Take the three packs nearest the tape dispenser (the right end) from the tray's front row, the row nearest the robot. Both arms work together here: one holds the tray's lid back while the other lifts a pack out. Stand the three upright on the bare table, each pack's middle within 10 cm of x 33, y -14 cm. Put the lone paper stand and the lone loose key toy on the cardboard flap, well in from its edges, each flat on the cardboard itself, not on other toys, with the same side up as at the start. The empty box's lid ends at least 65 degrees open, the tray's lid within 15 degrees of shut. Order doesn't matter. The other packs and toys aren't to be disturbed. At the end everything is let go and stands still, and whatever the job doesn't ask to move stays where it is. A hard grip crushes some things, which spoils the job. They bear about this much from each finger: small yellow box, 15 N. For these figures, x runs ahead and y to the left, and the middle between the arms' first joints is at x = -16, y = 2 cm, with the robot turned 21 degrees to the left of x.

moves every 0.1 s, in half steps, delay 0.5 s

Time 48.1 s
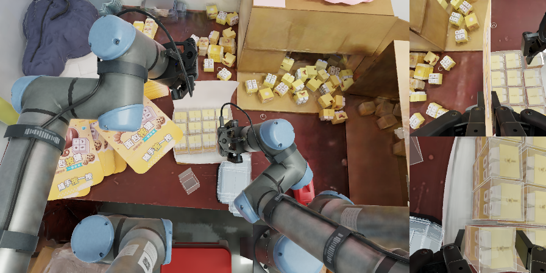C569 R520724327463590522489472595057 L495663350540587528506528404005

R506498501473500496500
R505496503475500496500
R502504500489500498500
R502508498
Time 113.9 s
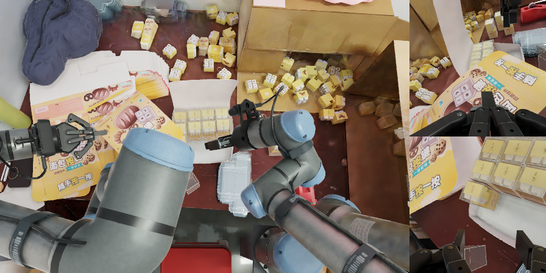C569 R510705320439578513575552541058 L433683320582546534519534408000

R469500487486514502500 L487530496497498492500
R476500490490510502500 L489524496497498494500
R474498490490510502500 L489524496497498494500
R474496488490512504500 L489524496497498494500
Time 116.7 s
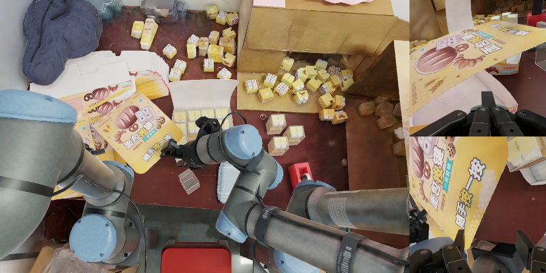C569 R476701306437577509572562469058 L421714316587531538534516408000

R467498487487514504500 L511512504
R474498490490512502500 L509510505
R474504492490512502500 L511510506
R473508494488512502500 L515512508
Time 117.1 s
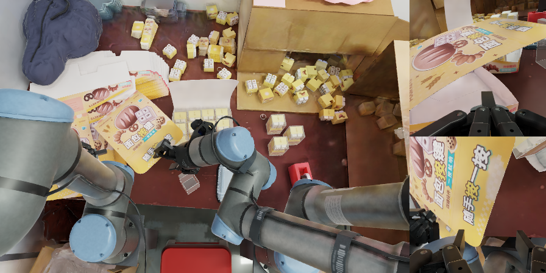C569 R472701304437577509568561460058 L422716316587531538534516408000

R471510495488512504500 L517514507
R477510498492508503500 L517514507
R486510500 L519514507
R490510502 L517512507
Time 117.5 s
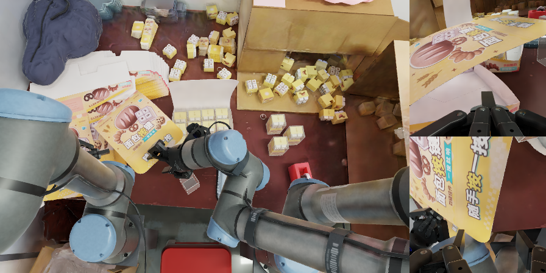C569 R467700302436576509564559450058 L424718317587531538534516408000

R492510501 L515512508
R492510503502500500500 L513512508
R492512503 L515512508
R494508503 L513508504
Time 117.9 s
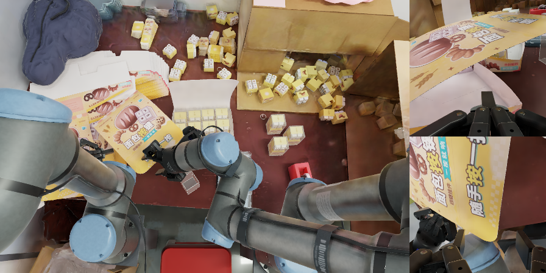C569 R462702301435576508559557443058 L426720318587531538534516408000

R494510503 L511508504
R496510503500500502500 L511508504
R494512503 L511510504
R496512503 L511508504
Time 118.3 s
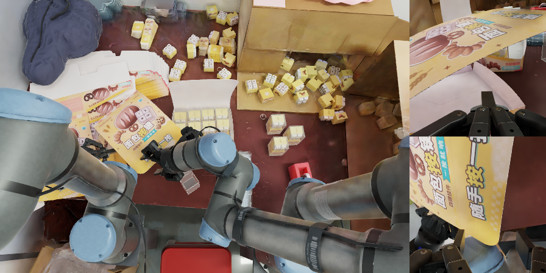C569 R461703302435576509559557442058 L430722320587531538534516408000

R498510502 L507506503
R499508504 L505504503
R499508504 L502504500
R497510505 L502504500
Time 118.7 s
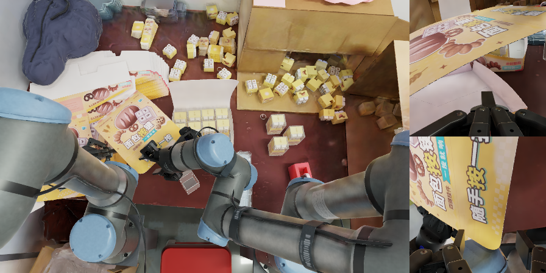C569 R460705302435575509558558443058 L432724320587531538534516408000

R496508503502500502500
R496508503 L500504500
R498508502
R500508500
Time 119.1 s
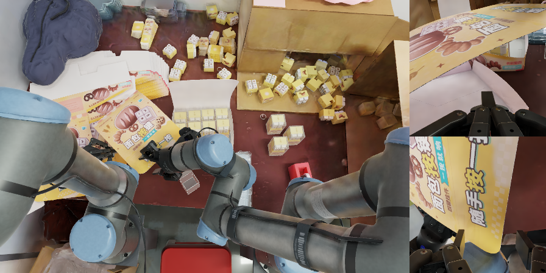C569 R459706303435575509558558443058 L432725321587531538534516408000

R500506500 L502502500
R500506502 L502502500
R498508502 L500504500
R498508502
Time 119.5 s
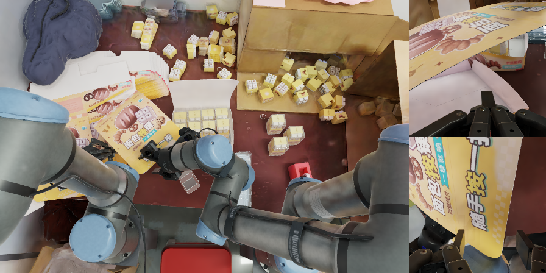C569 R458707303434574510558559443058 L433725321587531538534516407000

R498508502 L500504502
R498506502
R498506502 L500502500
R498506502 L500502500
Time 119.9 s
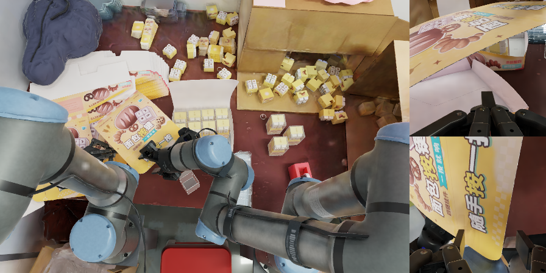C569 R458708304434575510558559443058 L433726321587531538534516407000

R498506502
R498504502
hold
hold
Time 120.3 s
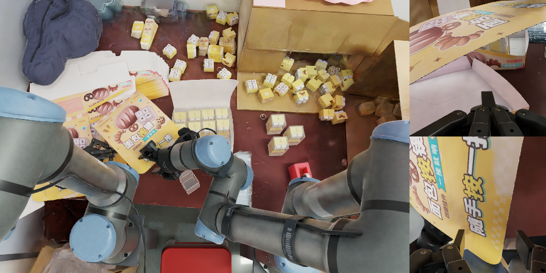C569 R458709304434575510558559443058 L433726321587531538534516408000

hold
hold
L500504500
L500506500
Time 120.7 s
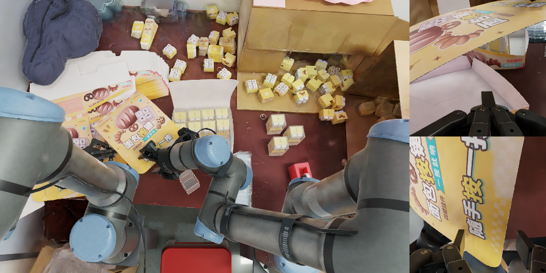C569 R458710304434575510558559443058 L433726321587531538534516408000

L500506500
L500506500
L500506500
L500504500
L500500500
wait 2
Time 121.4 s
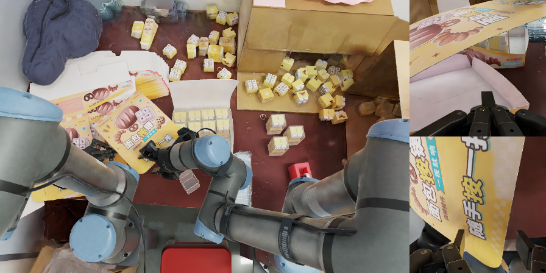C569 R458710304434575510558559443058 L433727321587531538534516408000

hold
hold
L500502500
hold
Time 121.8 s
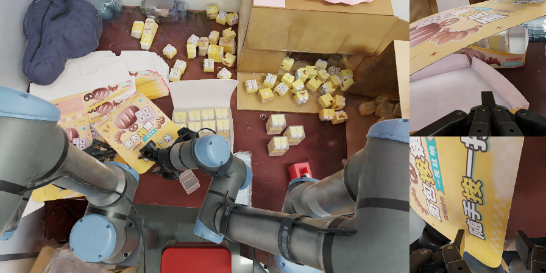C569 R458710304434575510558559443058 L433728321587531538534516408000

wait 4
R495500505502500502500
R487502510503500504500
R484502515505500505500
R484502515
R489492510
R493486505
R498468502
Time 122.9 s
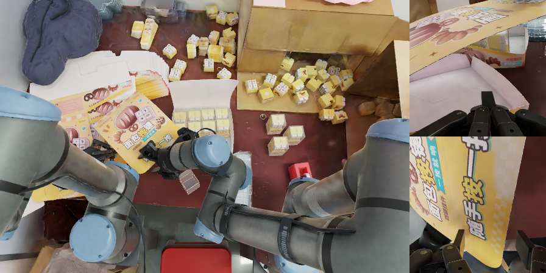C569 R457710305434574510558559444058 L433728321587531538534516408000

R496452503
R493432507
R489424510
R486416514
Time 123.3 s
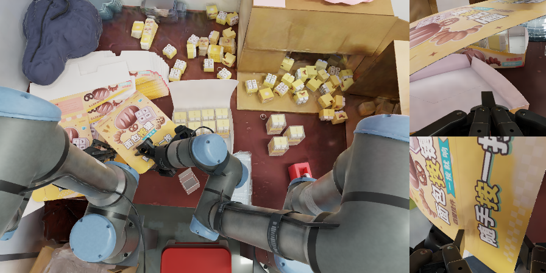C569 R454710307432573512556561445058 L433728321587531538534516408000

R485416517
R479418522
R476420524
R472422527
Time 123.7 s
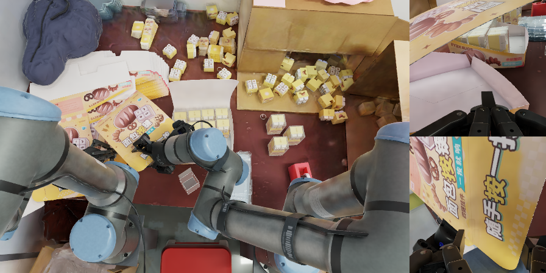C569 R454701308432573512557561445058 L433728321587531538534516408000

R470424529
R467428534
R463432536
R462436539
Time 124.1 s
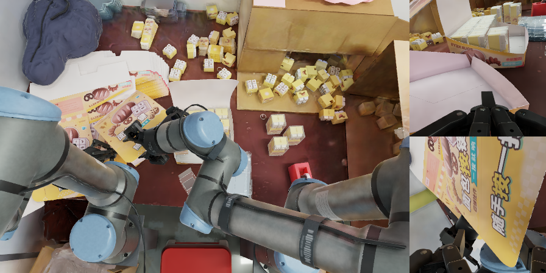C569 R451688311432573512556561445058 L433728321587531538534516408000

R458438541
R457444544
R453446546
R463462536
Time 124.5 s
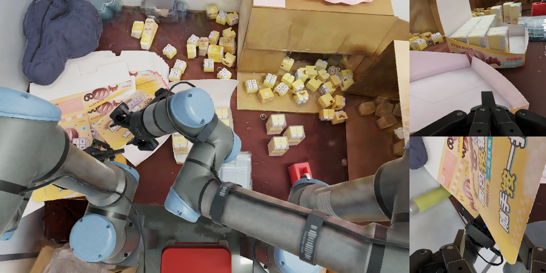C569 R445673317432573512556561445058 L433728321587531538534516408000

R470472529
R479484520
R479482522
R486488514
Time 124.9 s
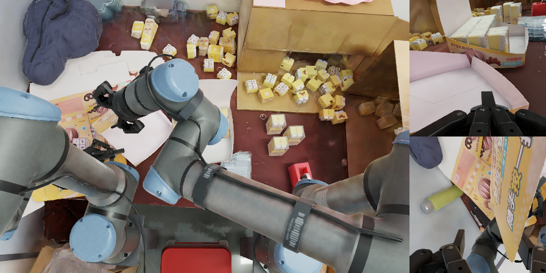C569 R437662324432573512556561445058 L433728321587531538534516408000

R484490515
R483490517
R486492514
R495496507
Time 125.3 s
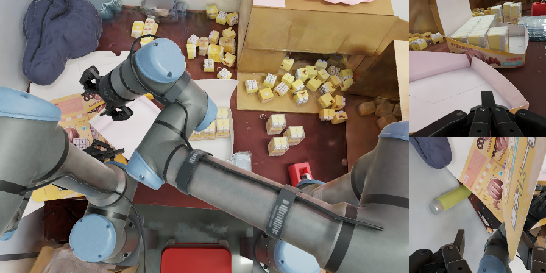C569 R431656330432573512556561445058 L433728321587531538534516408000

hold
R509484490
R517468483
R519436481
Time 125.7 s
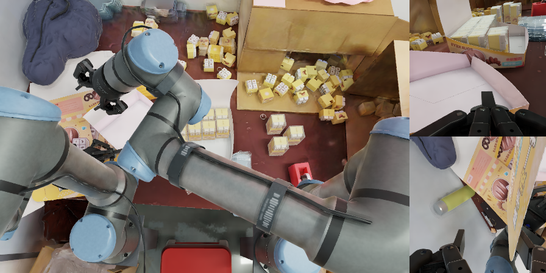C569 R429654332432573512556561445058 L433728321587531538534516408000

R515418483
R508436488
R505472493
hold
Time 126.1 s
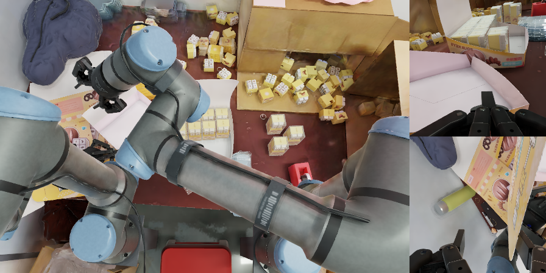C569 R429653333432573512556561445058 L433728321587531538534516408000

hold
hold
R516506510497506496500
R561526539486522488500
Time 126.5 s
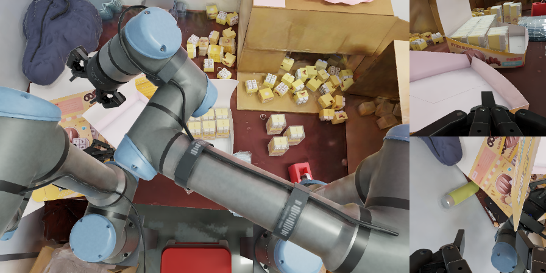C569 R431641330432573512556561445058 L433728321587531538534516408000

R628550572472544478500
R690570592460562468500
R729576586453574463500
R746574567451578463500
R736564540456576467500
R697548516465562471500
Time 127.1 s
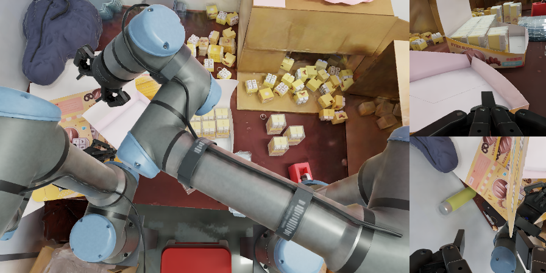C569 R437644334437576513554556437058 L433728321587531538534516408000

R630530503477542482500
R561514498488518492500
R516504499498506498500
hold
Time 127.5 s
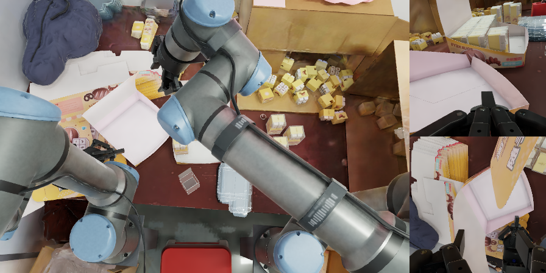C569 R478657348461591512527524407058 L433728321587531538534516408000

hold
hold
hold
L503478508
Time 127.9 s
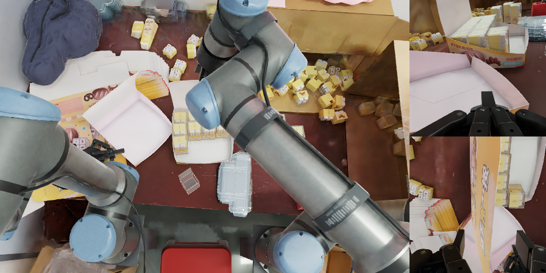C569 R499662349474596507505509401058 L433728321587531538534516408000

L506454513
L509434519
L509434517
L506458511
L503482504
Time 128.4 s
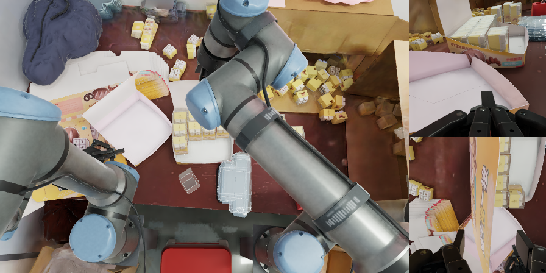C569 R499662349474596508505509401058 L433728321587531538534516408000

hold
hold
R498508474500500498500
R494528414501500492500
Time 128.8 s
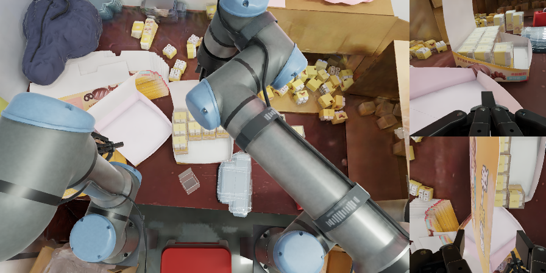C569 R499662349474596508505509401058 L435717324587531538534516408000

R501556346504500485500
R516578315507502483500
R531584335510502484500
R529564392509502490500
R516532453505500495500
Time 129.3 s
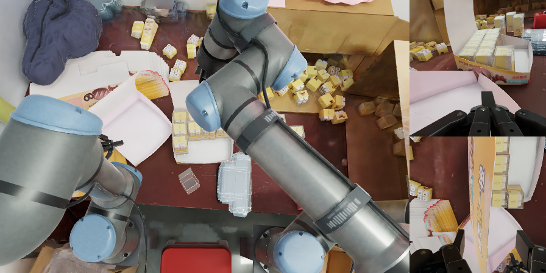C569 R499663346475596508505509401058 L435716324587531538534516408000

R504510489
hold
hold
hold
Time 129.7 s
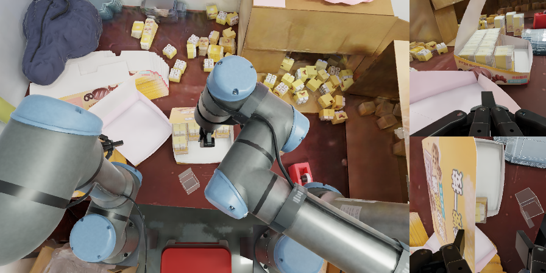C569 R501675319483598511505512401058 L435716324587531538534516408000

hold
R502520488500500498500
R509572458501502492500
R522632425501504484500
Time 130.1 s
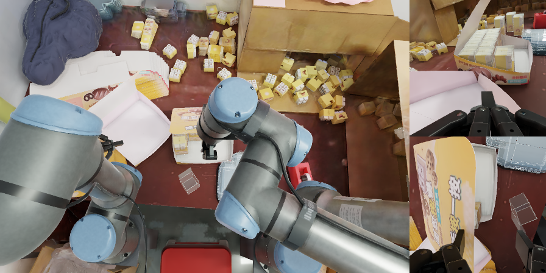C569 R503678313485598514506515401058 L435716324587531538534516408000

R538668411505504479500
R547660419507502483500
R540614447506500489500
R520554476503500495500
R505512495
hold
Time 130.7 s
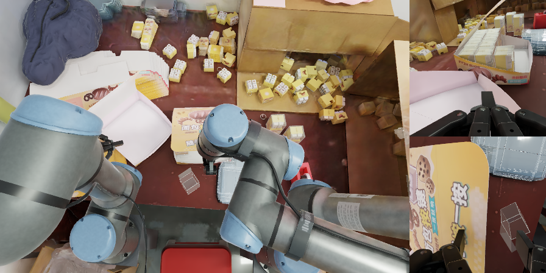C569 R506694305492599514505515401058 L435716324587531538534516408000

hold
hold
hold
R500474500
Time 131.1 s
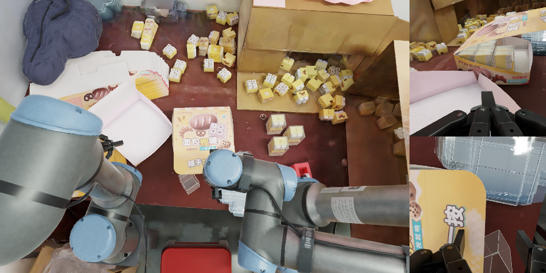C569 R512712296499598517506517402058 L435716324587531538534516408000

R500450500
R498428500
R498430500
R498454500
R498480500
hold
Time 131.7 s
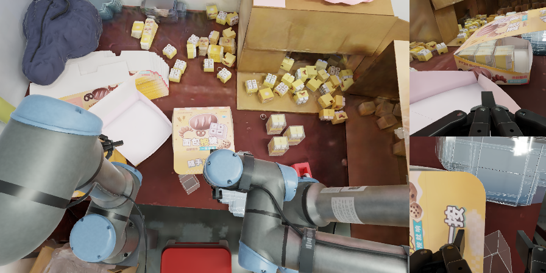C569 R512712296499598517506517402058 L435716324587531538534516408000

hold
L500500500500500498540
L500500500500500500540
L500500500500500500540
